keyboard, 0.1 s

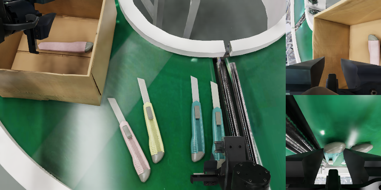R 191 682 104, -1 73 69, -100 0 -2, 36. L -209 503 416, 32 61 72, -6 77 -63, 29. Camera 698, 0 93 37, 100 0 0

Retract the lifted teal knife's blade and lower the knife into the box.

R> a4 r8 s1 i1 q2 l2 x14 L> d8 r10 s19 k1
